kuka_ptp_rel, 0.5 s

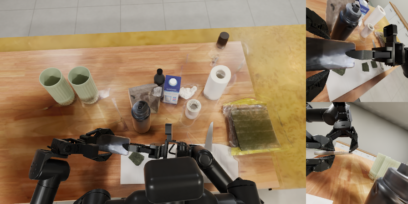R joints 0 -21 30 -126 -93 44 -13, 285 160 204, 24 96 -14, 36 -22 -91, 10. L joints 30 49 30 -138 4 3 -78, 301 210 190, 19 -67 -71, -90 18 -40, 80. Camera 8 52 1235, 43 -3 -90, -6 -100 0

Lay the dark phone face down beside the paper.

R: PTP_REL {A1 0.18, A2 -0.17, A3 -0.07, A4 0.18, A5 0.35, A6 -0.01, A7 0.50}
R: GRIP(0.0)
L: PTP_REL {A1 0.08, A2 -0.05, A3 0.02, A4 0.05, A5 0.12, A6 -0.31, A7 0.02}
L: GRIP(94.5)
